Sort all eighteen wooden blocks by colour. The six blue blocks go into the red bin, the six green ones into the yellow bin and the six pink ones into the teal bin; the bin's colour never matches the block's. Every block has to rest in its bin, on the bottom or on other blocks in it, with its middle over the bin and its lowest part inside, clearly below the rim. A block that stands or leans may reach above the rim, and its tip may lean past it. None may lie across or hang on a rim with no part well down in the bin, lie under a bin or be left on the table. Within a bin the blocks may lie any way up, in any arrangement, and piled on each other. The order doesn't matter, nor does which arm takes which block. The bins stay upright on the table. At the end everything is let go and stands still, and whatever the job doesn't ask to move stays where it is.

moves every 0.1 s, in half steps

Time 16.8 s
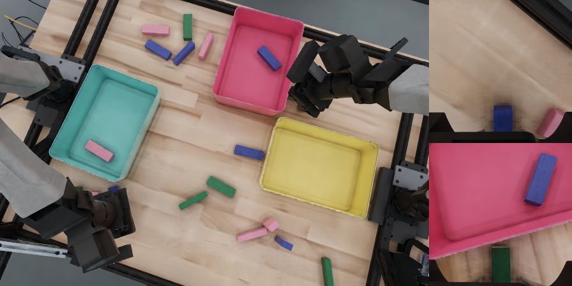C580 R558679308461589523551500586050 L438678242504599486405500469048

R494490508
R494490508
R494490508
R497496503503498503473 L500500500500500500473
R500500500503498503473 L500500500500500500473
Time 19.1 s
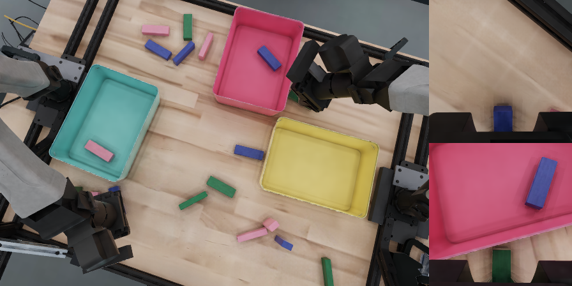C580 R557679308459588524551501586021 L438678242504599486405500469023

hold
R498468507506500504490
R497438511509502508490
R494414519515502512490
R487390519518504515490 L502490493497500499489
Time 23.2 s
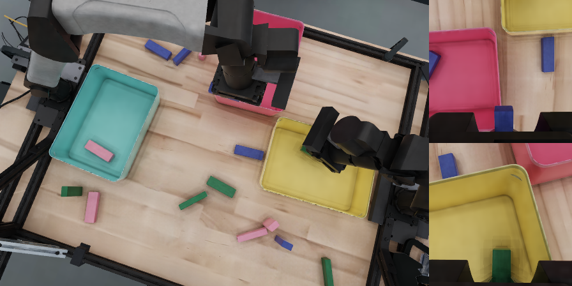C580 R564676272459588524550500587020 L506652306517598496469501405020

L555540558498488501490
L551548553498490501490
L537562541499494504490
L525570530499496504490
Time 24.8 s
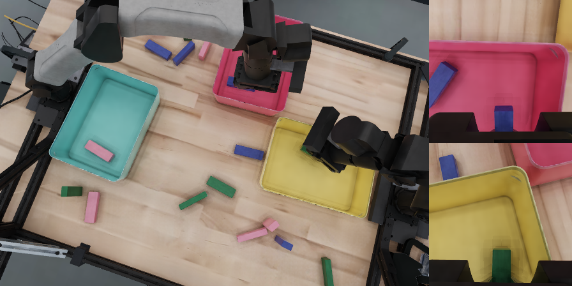C580 R563676272459588524550500587020 L517671317516599497477501403020

L491542497497502505490
L492542494497504505490
L487538494498504507490
L485532494499504509490
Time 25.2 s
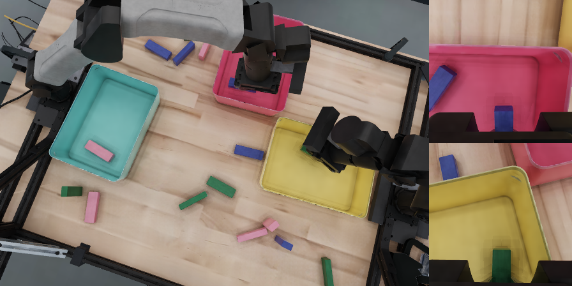C580 R563676272459588524550500587020 L517672317518598497477501403020

L484530495499502509490
L485530494499502509490
L485528494498504507490
L485528494498502507490
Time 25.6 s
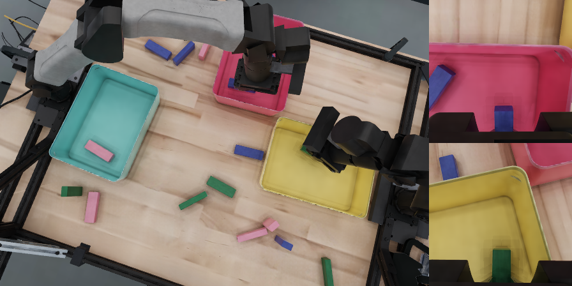C580 R563676272459588524550500587020 L517674317517599497477501403020

L485524494498502507490
L492514496
L497506497
hold
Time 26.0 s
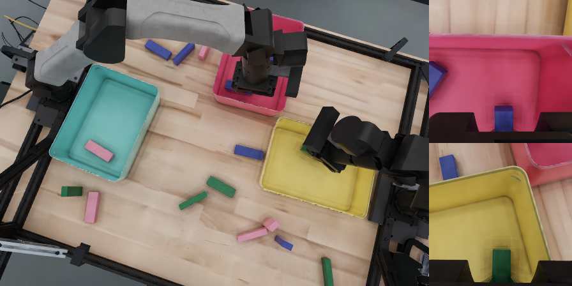C580 R563676272459588524550500587020 L515676316514599496477500403020

hold
hold
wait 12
R489484504503498508519 L511472503501500491518
R477466508506498513519 L521448506501500485518
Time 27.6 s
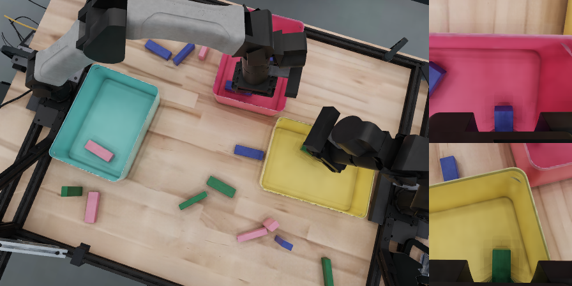C580 R563675272457587525549499587030 L515677316514599496476500403030

R478444505506498513518 L513424508501500485517
R482426504503498508500 L505398509501500485500
R464414493498496501505 L485382513503504489505
R439406487496492499506 L473376521503508491506
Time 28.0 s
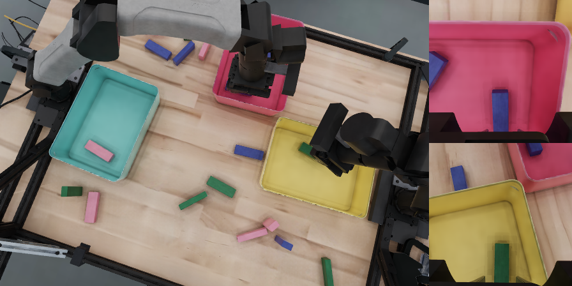C580 R562666271458587523548500588042 L511670316511599496475499403042

R419418478496490499508 L461384530505512490514
R417440471495492497506 L454400538506514492510
R415460467492494496500 L439422543507514496506
R415468465494496494500 L429438547506514500500
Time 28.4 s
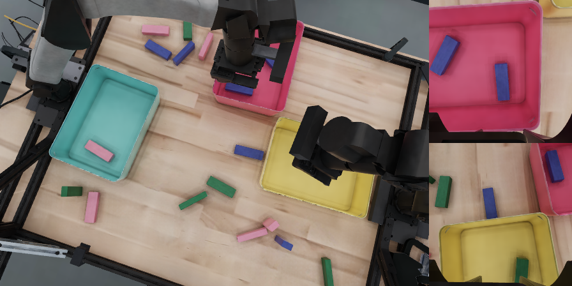C580 R550657266458589517540502592050 L503658321512599496468500405055

R411476466494498496500 L423454548506514500500
R408482465496500495500 L422458551508514499500
R410488464496502495500 L425464552508512497500
R410492464496504495500 L428468551507512496500
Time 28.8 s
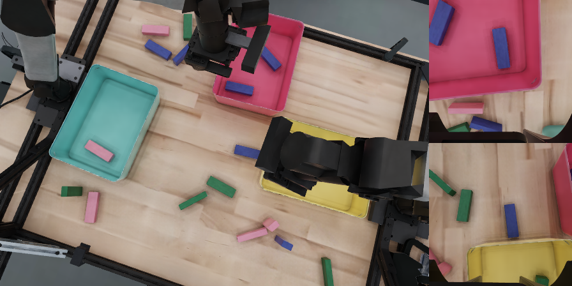C580 R537655260460591513536503593050 L489655327508600497463500407055

R410496464496504495500 L426474552508510497500
R408500465498506494500 L425480552508510497500
R409508467498506494500 L426486552508510497500
R409512467498508494500 L425492552508510497500
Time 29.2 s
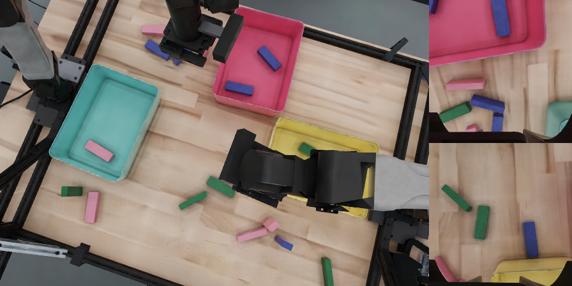C580 R523656255464592511535503593050 L476655333506600497459500409055

R412522470497510492500 L426500552508508499500
R412530470500512494500 L428508551508508499500
R418544476500514494500 L435522547509508501500
R426556480500514494500 L441532545509508501500
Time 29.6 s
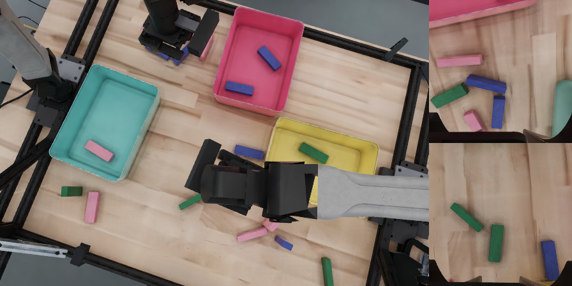C580 R510661251467594511539503592050 L465660340504600497456500410055

R444560491500516494500 L455544536506510504500
R458560499500516494500 L465548528504512507500
R469540502501512496500 L482528521506510504500
R473534502500510500500 L486528515504510505500
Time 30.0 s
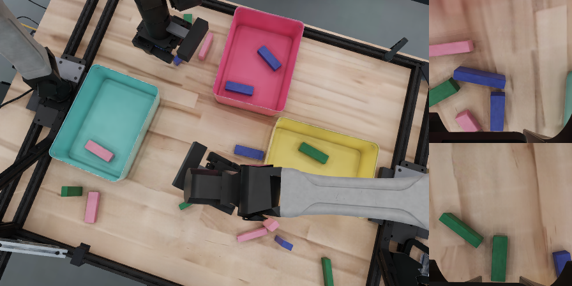C580 R506669250472595512543501590050 L460667342502600497452499412055

R478530505500510500500 L490534514504508505500
R483526506502508499500 L489530512504504507500
R492534507501508496500 L489530510503504509500
R490536508501508496500 L493526511504504507500
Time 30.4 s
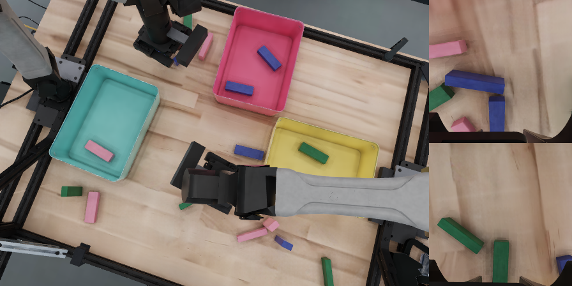C580 R505671251471595513544502590050 L459672342501600497449498414055

R492532507501508496500 L495520510504502505500
R496536506501506496500 L492518509504502505500
R496534506501506496500 L494518508
R497532505501506496500 L494516508
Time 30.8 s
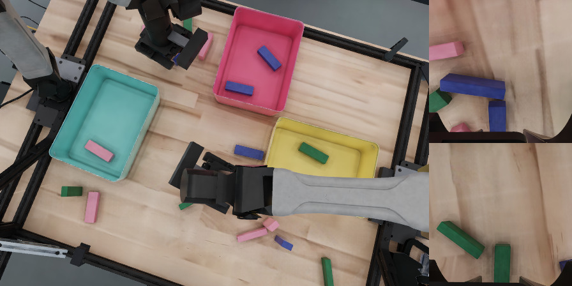C580 R504672251470595513545502589050 L459675342501600497448498415055

R501538504501506491500 L494516508
R501542504501506491500 L497516509
R499542504502506493500 L501516510505502503500
R497536503501506496500 L504516511
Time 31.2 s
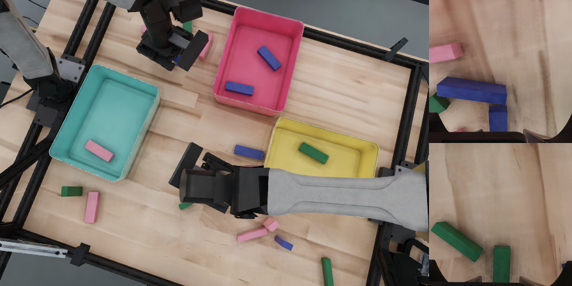C580 R503674251471595513545501589050 L460677343501600498448499415055

R499530503501504496500 L501512510505500503500
R505530503500504494500 L499506509
R505530503499504492500 L498502507
R507532502499504492500 L496502508
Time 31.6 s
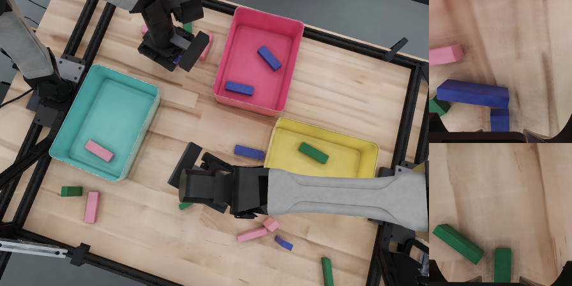C580 R503675251471595513545502589050 L460678343502600498447499415055

R505530503499504492500 L496502508
R505524503500504494500 L496502508
R501512502 L498502507
L497502505
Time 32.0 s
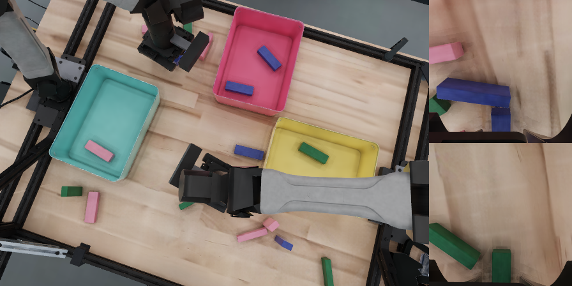C580 R504679251474596513546500589050 L460678344500600499447500415055

R497496503
R496496501
R496496501
R496496501
R496496501
R496496501
R496496501
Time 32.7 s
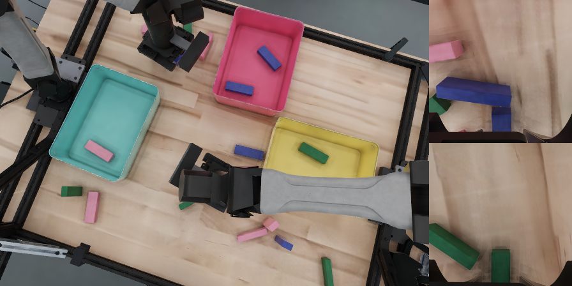C580 R504679251474596514547500588050 L460678344500600500447500415055

R496496501
hold
hold
hold
hold
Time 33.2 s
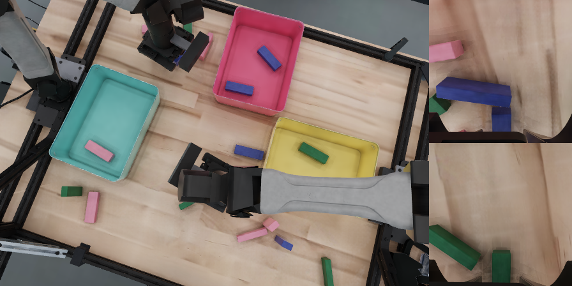C580 R503678251474596514547500588050 L460678344500600500447500415055

R500502500500500500473 L502500499499500498467
R500500500500500500473 L502498499499500498467
R502500499500500500478 L500498500499500498472
R500500500500500500492 L499498498498500501491
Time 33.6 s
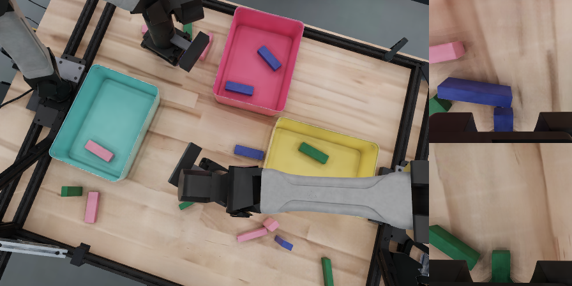C580 R503678251474596514547500588021 L460678344500600500447500415022

R491482499500500506492 L511486501501502496491
R480464498501500510493 L524474503503502489492
R481430500502500512480 L525446505504502488479
R483400499502498514490 L522418503506500487490
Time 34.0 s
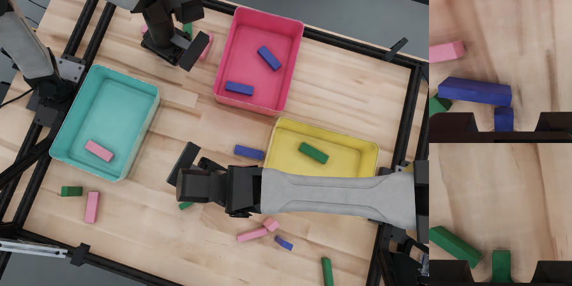C580 R503675251474596514547500588020 L460677344500600500447499415021

R505380503502496514490 L542390499504498488490
R523362505502492514490 L561380493504494486490
R540368508502490512490 L582396486504492486490
R549388509500488513490 L589418477504492486490
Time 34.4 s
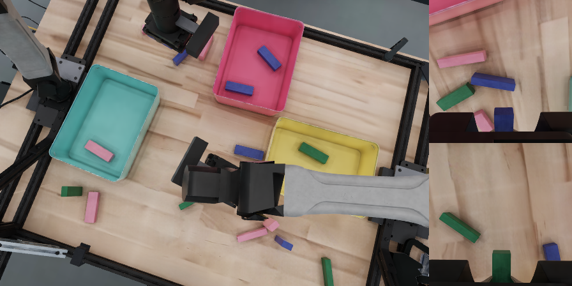C580 R508661252474596514545499589020 L468660343503600501449502414021

R563414507499486511490 L587444471501492491490
R585438502499484504490 L582462469501492496490
R599460499497484499490 L584470468498490494490
R600470497497484499490 L589470469500490494490
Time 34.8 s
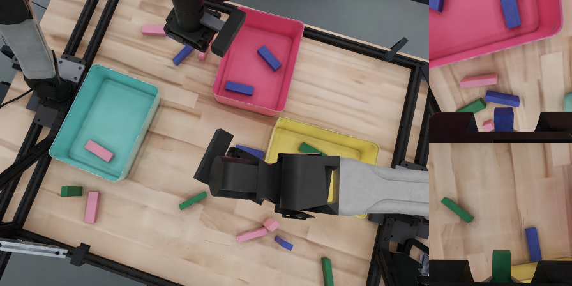C580 R519653254472595514542499591020 L480654340504600501451503413021

R600478497498484501490 L591476468499490492490
R600484497497486503490 L592480467499490492490
R596490498497486505490 L589484464498488494490
R594496498497486505490 L589488464498488494490
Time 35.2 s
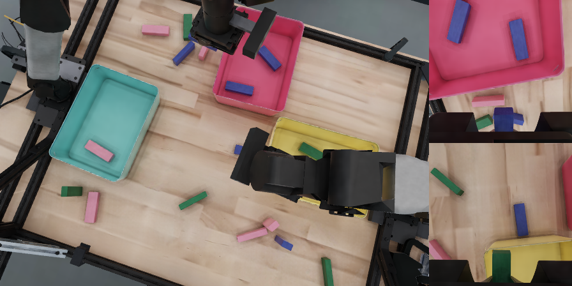C580 R535651255473595513538498593020 L495651336506600501455504411021

R592508499497486505490 L591492464498486488490
R592518497497486505490 L591496464499486484490
R587532496497488503490 L587504463499486484490
R583542496497488503490 L583516464497486484490
